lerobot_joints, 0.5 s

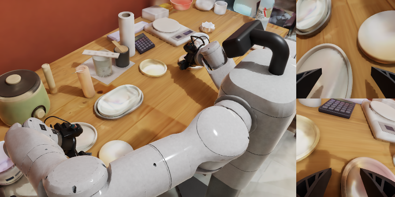R joints 85 94 -69 -124 -46 56 40, 447 -362 38, 76 -27 -59, -12 -95 27, 45. L joints 159 18 -137 -86 -37 -24 -58, 412 283 50, 10 -62 -78, -94 20 -28, 90. Camera -131 570 810, 47 -55 -69, -75 -66 1
{"right_j1.pos": 85.2, "right_j2.pos": 93.9, "right_j3.pos": -68.9, "right_j4.pos": -124.0, "right_j5.pos": -46.3, "right_j6.pos": 56.1, "right_j7.pos": 40.3, "right_grip.pos": 50, "left_j1.pos": 159.2, "left_j2.pos": 17.9, "left_j3.pos": -137.1, "left_j4.pos": -86.3, "left_j5.pos": -37.3, "left_j6.pos": -23.9, "left_j7.pos": -57.5, "left_grip.pos": 100}

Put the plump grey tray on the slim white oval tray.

{"right_j1.pos": 85.2, "right_j2.pos": 93.9, "right_j3.pos": -68.9, "right_j4.pos": -124.0, "right_j5.pos": -46.3, "right_j6.pos": 56.1, "right_j7.pos": 40.3, "right_grip.pos": 50, "left_j1.pos": 159.5, "left_j2.pos": 18.6, "left_j3.pos": -136.6, "left_j4.pos": -85.7, "left_j5.pos": -37.4, "left_j6.pos": -24.5, "left_j7.pos": -57.3, "left_grip.pos": 95}
